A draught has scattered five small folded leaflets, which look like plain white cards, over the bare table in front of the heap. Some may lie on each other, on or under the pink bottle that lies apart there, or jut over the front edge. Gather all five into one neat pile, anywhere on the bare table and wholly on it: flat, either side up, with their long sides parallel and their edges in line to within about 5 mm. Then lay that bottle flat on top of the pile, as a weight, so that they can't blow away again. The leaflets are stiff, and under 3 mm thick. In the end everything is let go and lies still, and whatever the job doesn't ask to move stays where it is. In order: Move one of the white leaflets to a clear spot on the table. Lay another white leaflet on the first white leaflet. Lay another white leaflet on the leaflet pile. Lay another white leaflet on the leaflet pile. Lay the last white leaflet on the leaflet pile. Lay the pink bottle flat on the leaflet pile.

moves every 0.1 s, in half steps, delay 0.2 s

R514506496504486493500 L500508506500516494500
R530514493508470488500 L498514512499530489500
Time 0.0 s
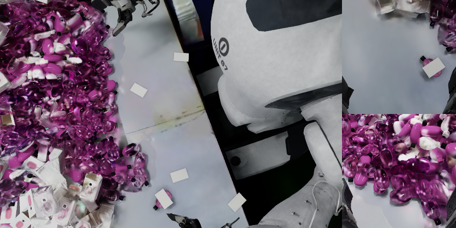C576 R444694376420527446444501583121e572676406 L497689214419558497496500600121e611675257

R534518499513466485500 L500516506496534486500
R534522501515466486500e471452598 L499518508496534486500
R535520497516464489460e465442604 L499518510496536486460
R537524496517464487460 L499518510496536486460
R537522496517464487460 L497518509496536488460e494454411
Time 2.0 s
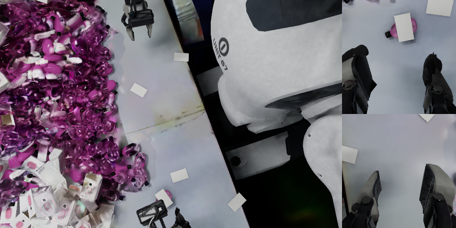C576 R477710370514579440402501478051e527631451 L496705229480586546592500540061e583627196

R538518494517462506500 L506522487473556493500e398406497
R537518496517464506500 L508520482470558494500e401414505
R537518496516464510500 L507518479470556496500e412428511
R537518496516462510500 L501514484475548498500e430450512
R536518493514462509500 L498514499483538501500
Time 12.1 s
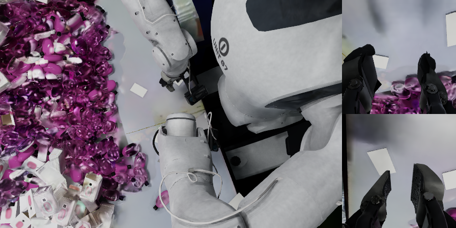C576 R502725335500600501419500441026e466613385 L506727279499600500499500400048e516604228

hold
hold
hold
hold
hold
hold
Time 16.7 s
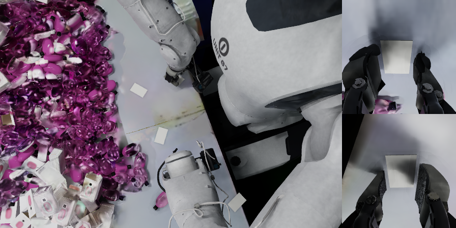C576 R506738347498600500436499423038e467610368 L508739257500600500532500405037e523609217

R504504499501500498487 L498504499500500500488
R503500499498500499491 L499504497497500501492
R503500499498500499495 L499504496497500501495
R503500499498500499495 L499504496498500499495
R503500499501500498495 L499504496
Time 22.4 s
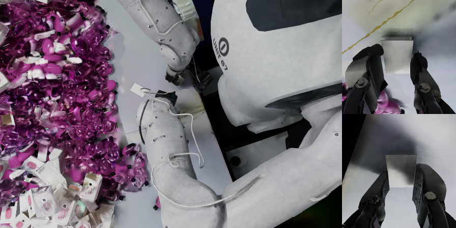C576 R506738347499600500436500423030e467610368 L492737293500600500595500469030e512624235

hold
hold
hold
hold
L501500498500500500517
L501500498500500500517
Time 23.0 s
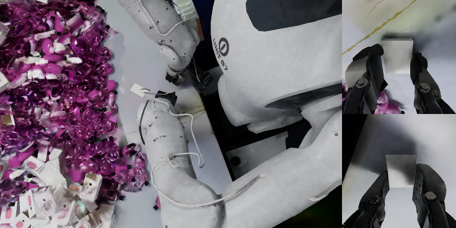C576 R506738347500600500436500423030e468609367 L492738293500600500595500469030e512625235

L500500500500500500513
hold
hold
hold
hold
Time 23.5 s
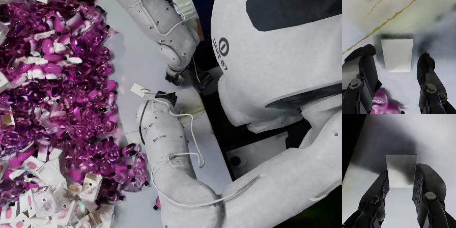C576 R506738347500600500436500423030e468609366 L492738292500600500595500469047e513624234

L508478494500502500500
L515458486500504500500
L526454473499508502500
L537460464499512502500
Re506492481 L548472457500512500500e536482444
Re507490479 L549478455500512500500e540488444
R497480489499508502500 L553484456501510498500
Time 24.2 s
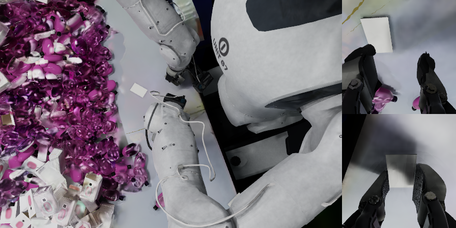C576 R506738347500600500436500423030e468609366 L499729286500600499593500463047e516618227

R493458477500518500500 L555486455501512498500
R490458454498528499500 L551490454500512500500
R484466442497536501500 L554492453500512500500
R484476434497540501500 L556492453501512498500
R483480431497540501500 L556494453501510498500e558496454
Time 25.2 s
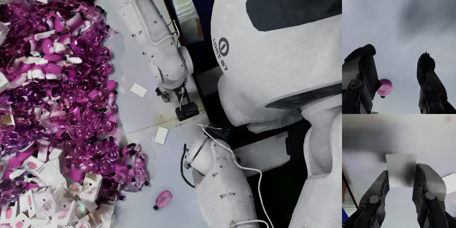C576 R500727326499600501406500466030e468607367 L524725263499600500583501444047e540612204

R486500428498538499500 L555504455501510498500
R488502430498540499500e510514459 L554506453501510498500
R490502429498538499500e514510452 L556506453501510498500
R484504429499538502500 L554510453500510500500
R486508430499538502500 L553512455500508500500
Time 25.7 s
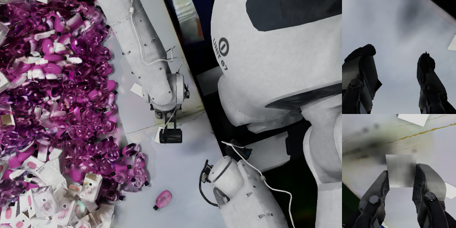C576 R496727309500600501400500501030e469612361 L537726251500600500576500435047e556609197

R496506456499522502500 L534508474e517482499
R498508461497514501500e517494461 L529508478499504497500e499480502
R494512460500514500500e522492455 L527510471498510499500
R485512457499512502500 L531512470
R492508474499508502500 L517506480
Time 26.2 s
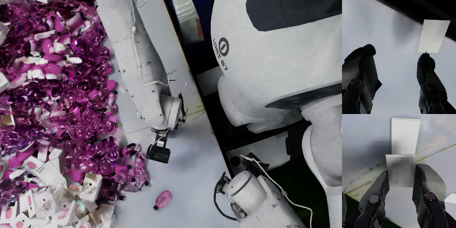C576 R494728297500600501403500525030e472615353 L547729243500600500571500429047e566605196

R504504489e511488479 L513508485500502500500
R506500496e513480479 L511510487
R497500497 L514512484
L511510487498502499500
R501500496 L508508490
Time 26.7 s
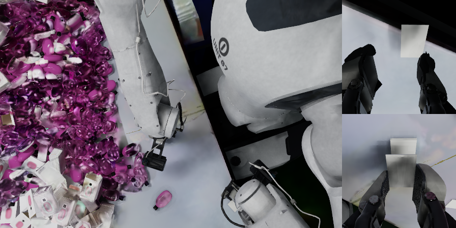C576 R492730293500600501405500530030e474614347 L552731239500600500569500428047e568603196

R501500496e510484484 L509506492
Re511482485 L510506491
R496500499 L508506490500502500500
L505506491
L502504494
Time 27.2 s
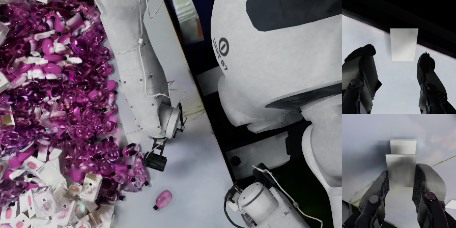C576 R492730292499600501404499530030e476612346 L555733237500600500568500427047e568604196

hold
hold
hold
hold
hold
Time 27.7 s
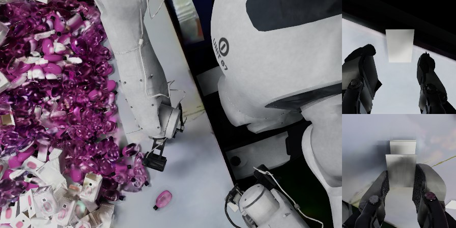C576 R492730292499600501404499530030e476612345 L555734236500600500568500427047e568604196

R499510502 L503510499500500500491
R497520501 L505522497500498500491
R499528502 L505526497500498500493
R500528500 L503522499
R502522501 L500514500
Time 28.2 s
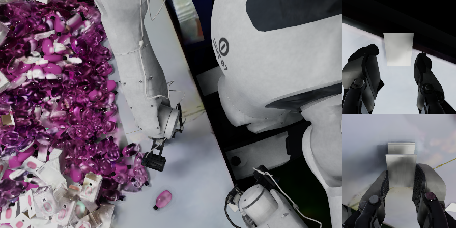C576 R492732292499600501405499530030e476613345 L556736236500600500568500427039e567606195

R502516501 L500510500
R502508501e508496490 L500506500
R500500500 L500500500
R500500500
L500502500
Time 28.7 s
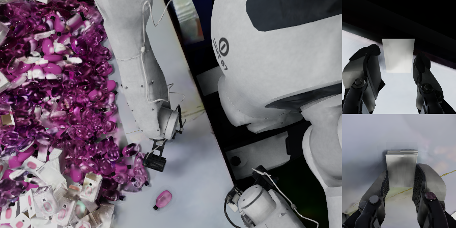C576 R492736292500600501405500530030e477616343 L555738236500600500568500427037e567608195

R504502501
hold
hold
hold
R501502503 L501500498
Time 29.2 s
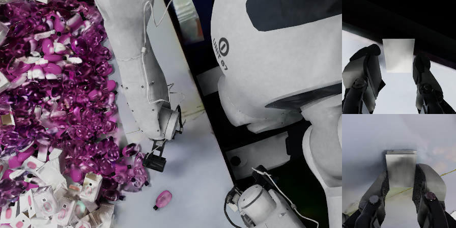C576 R492736292499600500404499530030e477615343 L555739236500600500568500427037e567608195

R501504503501502498500 L501500496
hold
L500502500
R497500501500500500517
R497500501500500500517 L502502501
R493482508500488500512e503472499 L500502500
R490466518500476500500e501452504
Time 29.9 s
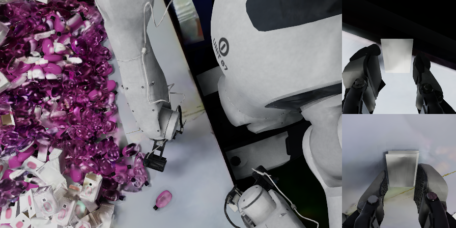C576 R493737292500600501405500530039e477615343 L556739235500600500568500427037e567608195

R480468529499468502500
R478478539499462502500
R475484544499462502500 L500502500500500500489
R477486543500462500500 L500502500500500500489
R475490544500462500500 L503502499500500500493
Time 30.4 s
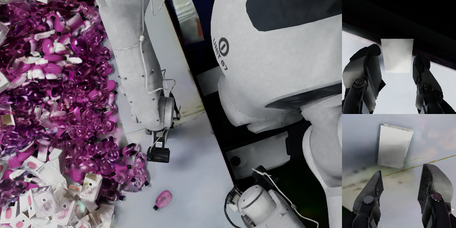C576 R490731299501600500400501505046e477606345 L556739236500600500568500427035e567608195

R475494544499462502500 L503502497
R476496547501462503500e490484528 L503502497
R478496547502462501500e488486530 L503502497
R478498545500464500500 L503502497498500499506
R479498544500462500500 L503502497
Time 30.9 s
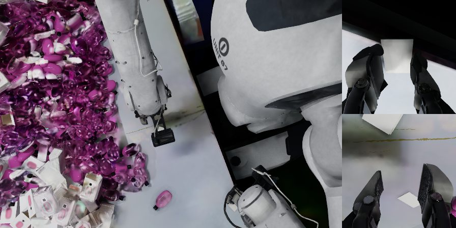C576 R484729309500600500405500469046e476600350 L555739236500600500568500427030e567608195

R478500545500462500500 L503502497
R477500545499462502500 L503502497
R478502547500462500500 L503502497
R480504546500462500500 L503502497
R479506544502466501500 L503502497
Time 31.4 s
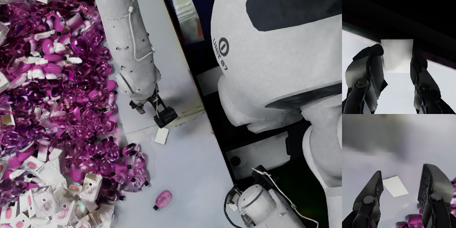C576 R479730320500600499422500438046e475596354 L555739236499600500568500427030e567608195

R485506539502470501500e490500522 L503502497
R486504529500478500500e490502522 L503502497
R492506523499486497500 L503502497
R496508520500490500500 L503502497
R496508518500494500500 L503502497
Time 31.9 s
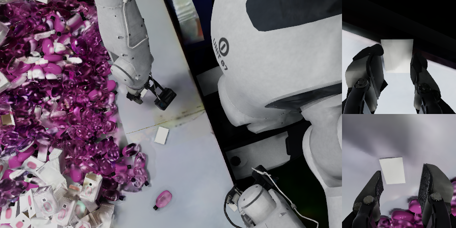C576 R474731329500600499441499419046e474595358 L555739236499600500568500427030e567608195

R498508512500494500500 L503502497
R496506511 L503502497
R497506509500496500500 L503502497
R497506509500494500500 L503502497
R497504509 L503502497
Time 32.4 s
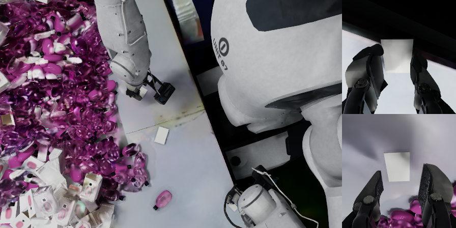C576 R473733333500600500445500416046e473595359 L555739236499600500568500427030e567608195

R496502505 L503502497
L503502497
L503502497
L503502497
L503502497
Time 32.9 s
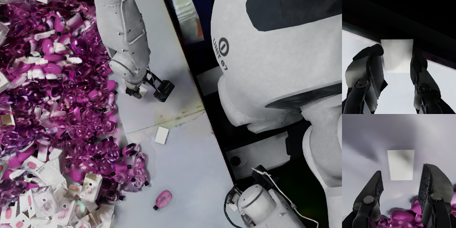C576 R472733334500600500447500415046e473596360 L555739236499600500568500427030e567608195

L503502497
L503502497
L503502497
L503502497
L503502497
L503502497
L503502497
L503502497
R499510504500498500491 L503502497
R495520509500498500491 L503502497
R497524508501500498494 L503502497
R499522504 L503502497
R502514501 L503502497
R502510501 L503502497
R500504500 L503502497
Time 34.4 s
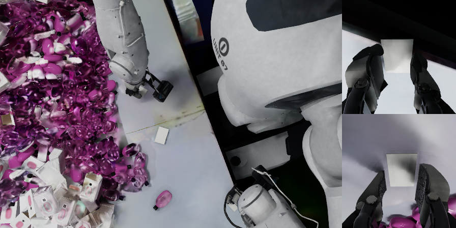C576 R471738335500600500448500415038e472599359 L555739236499600500568500427030e567608195

L503502497
L503502497
L503502497
R500504500500500500487 L503502497
R500504500500500500487 L503502497
R499500497499500502490 L503502497
R499498497499500502495 L503502497
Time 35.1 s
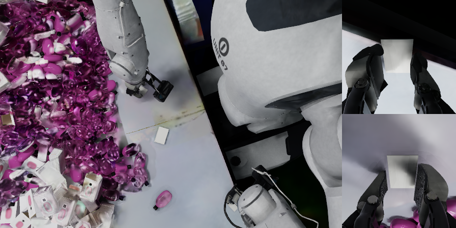C576 R472738336501600500448500415033e472600359 L555739236499600500568500427030e567608195

R501498498499500502495 L503502497
R501498498500500500495 L503502497
R500500500500500500505 L503502497
R500500500 L503502497
R505482491500510500500 L503502497
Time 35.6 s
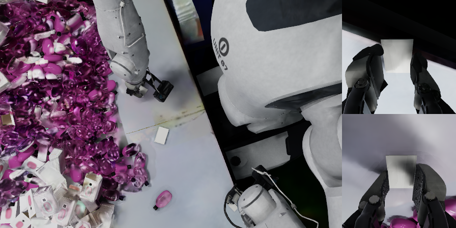C576 R472738335500600500448500415030e472599359 L555739236499600500568500427030e567608195

R508464482500520500500 L503502497
R513462468500528500500 L503502497
R517470461500536500500 L503502497
R523478457498538499500e497500508 L503502497
R523482455498536499500e496506507 L503502497
R525488456499538497500 L503502497
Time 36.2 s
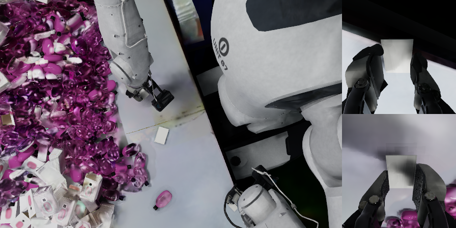C576 R474731329499600500429500430030e473596360 L555739236499600500568500427030e567608195

R524492453500538500500 L503502497
R522494453500538500500 L503502497
R527494452500536500500 L503502497
R525496451500538500500 L503502497
R527498452499538497500 L503502497
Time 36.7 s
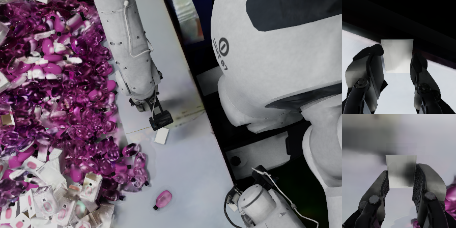C576 R480728318499600500408500460030e472599359 L555739236499600500568500427030e567608195

R525500451499538497500 L503502497
R524502453500536500500 L503502497
R527504452500536500500 L503502497
R529504453501538498500 L503502497
R526506454499536497500 L503502497
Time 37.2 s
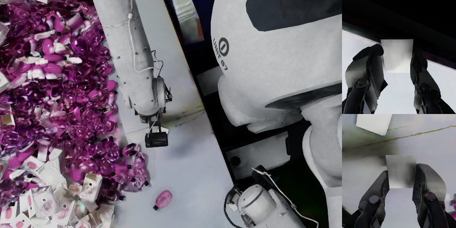C576 R485728307499600501400499494030e473604355 L555739236499600500568500427030e567608195

R522506461498530499500 L503502497
R518506470500522500500 L503502497
R516506476501514498500e513506475 L503502497
R513508479501510498500e513502475 L503502497
R506506483 L503502497
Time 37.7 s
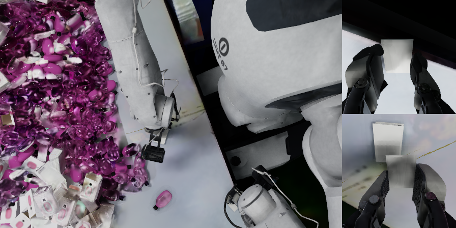C576 R490729298500600501402500522030e473610350 L555739236499600500568500427030e567608195

R504506487499506502500 L503502497
R508506488500506500500 L503502497
R511506487501506498500 L503502497
R510506484500506500500 L503502497
R508504490e510496484 L503502497
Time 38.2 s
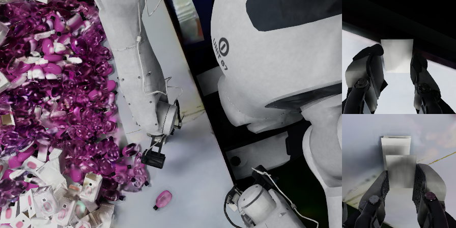C576 R491730294500600501404500528030e475611346 L555739236499600500568500427030e567608195

R506502496e508492488 L503502497
L503502497
L503502497
L503502497
L503502497
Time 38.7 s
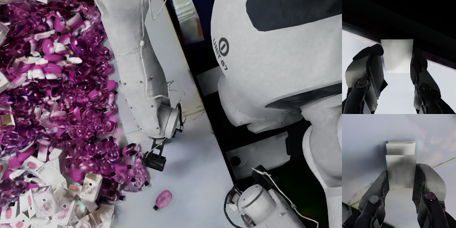C576 R492731292500600501405500530030e477612344 L555739236499600500568500427030e567608195

L503502497
L503502497
L503502497
L503502497
L503502497
L503502497
L503502497
L503502497
R500514500 L503502497
R503526499 L503502497
R504526501 L494482504500498500500
R504516501 L487460513500494500500
R502508501 L466454531502492501500
R502504501 L455460540502490501500
R502502501500500500517 L445468545501490503500
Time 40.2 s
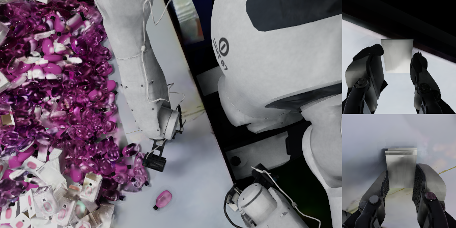C576 R492735292500600501405500530030e477614343 L554734237501600499570499429030e568606195

R500502500500500500517e504492493 L446474549501490503500
R497478508500494500512e502470501 L447480552501490503500
R492454516500488500500 L447484552501492503500e430510512
R486450535500486500500 L447488552502492501500e422508518
R481458551500486500500 L446490549500492500500
